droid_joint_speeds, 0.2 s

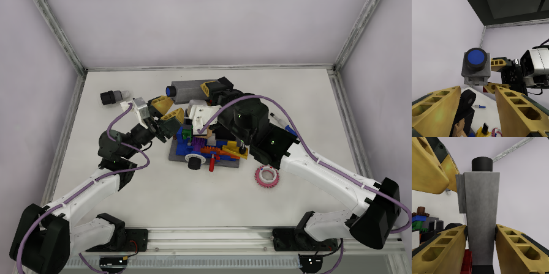R joints 49 76 69 0 10 -63, 310 15 373, 76 64 -13, 38 -27 89, 40. L joints -24 64 31 56 28 -25, 285 91 357, 55 -77 33, -83 -50 23, 55. Camera -159 -4 966, 49 2 -87, 0 -100 -2

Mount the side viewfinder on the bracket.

[-0.03, -0.09, -0.08, 0.11, 0.05, 0.02, 1.00, -0.02, -0.08, 0.07, -0.65, -0.04, 0.08, 0.40]
